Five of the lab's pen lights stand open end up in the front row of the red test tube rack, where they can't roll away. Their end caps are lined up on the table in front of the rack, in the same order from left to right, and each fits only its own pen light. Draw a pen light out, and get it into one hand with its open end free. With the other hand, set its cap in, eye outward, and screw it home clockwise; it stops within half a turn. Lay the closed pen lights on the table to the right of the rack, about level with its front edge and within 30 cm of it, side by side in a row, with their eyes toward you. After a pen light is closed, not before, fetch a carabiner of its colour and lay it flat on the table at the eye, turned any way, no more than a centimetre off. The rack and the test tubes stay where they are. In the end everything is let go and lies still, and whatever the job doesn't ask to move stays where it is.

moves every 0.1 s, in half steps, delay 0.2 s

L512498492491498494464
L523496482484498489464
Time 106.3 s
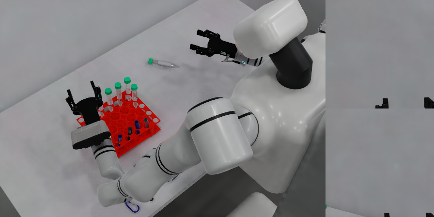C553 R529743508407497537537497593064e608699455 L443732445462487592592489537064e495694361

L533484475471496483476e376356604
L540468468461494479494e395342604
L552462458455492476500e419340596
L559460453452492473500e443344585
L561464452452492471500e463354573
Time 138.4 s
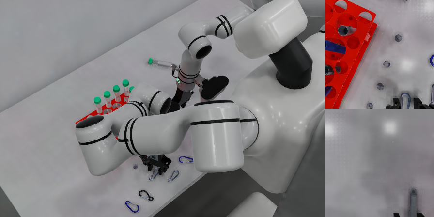C553 R519767457490599510430500429032e572671470 L498777401500600499592500461027e471672361

R572478563490504488500 L502508502
R558480551492504490500 L502504502
R539486531493502495500
R528490523495502495500
R515496509
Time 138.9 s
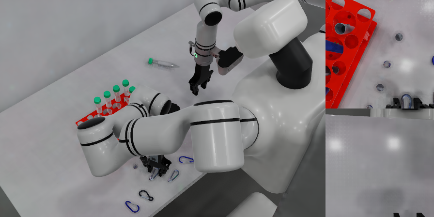C553 R535762471499600501429500430032e583667481 L498779401500600499592500461027e472673361

R506498503
hold
hold
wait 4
L502500502502500500472
L502502502502500500472
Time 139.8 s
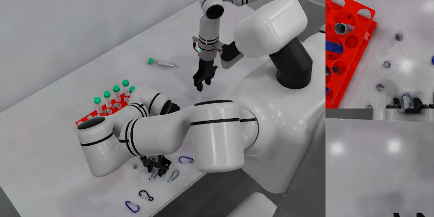C553 R537761472500600500428500430032e585666483 L498779401500600499592500461027e472673361

L502500502500500500484
L502500502500500500484
L502500502500500500484
hold
L504480503
L503462505500498500490
L514464527502480500490
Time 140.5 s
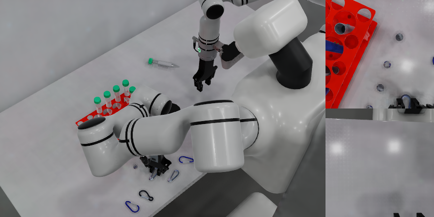C553 R537761472500600500429500430032e585666483 L499777401500600499592499461017e473673363

L523478543502464500490
L554490574502440500490
L570494597500416500490
L586496610502412498490
L587496608500412500490
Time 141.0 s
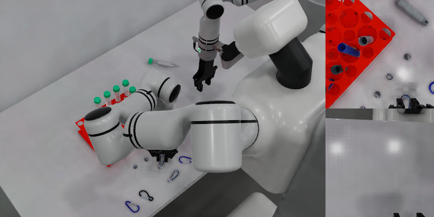C553 R537761472500600500429500430032e585666483 L507773415500600500600500508017e479675372

L576498590500428500490
L566498576500442500490
L536512549500464500490
L516522535500482500490e535486534
L501522520500492500490e516484523
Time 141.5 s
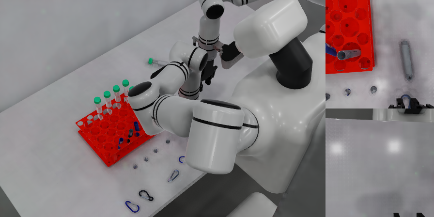C553 R537761472500600500429500430032e585666483 L523774436500600500577500564017e496678389

L493514519
L492512511
L492510509
L499504508
L501500504e499490506
